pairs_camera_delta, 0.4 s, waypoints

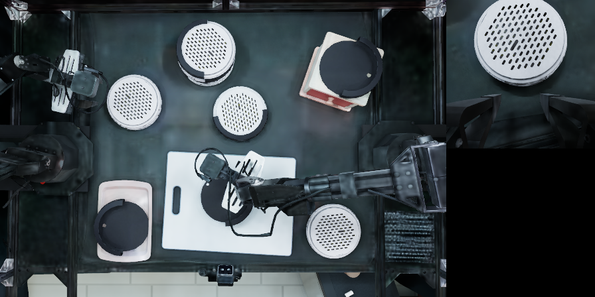R 39 72 822, -16 -8 98, -48 88 -1, 19. L -341 -153 817, 40 11 91, -23 97 -2, 49. Camera 867, -1 -3 -100

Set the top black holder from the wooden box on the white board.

R: position x=-1 y=+0 z=-4 rotation rx=-0.1 ry=-0.5 rz=+0.1 grip=-19 | L: position x=+0 y=+0 z=+0 rotation rx=+0.0 ry=+0.2 rz=-0.6 grip=+1
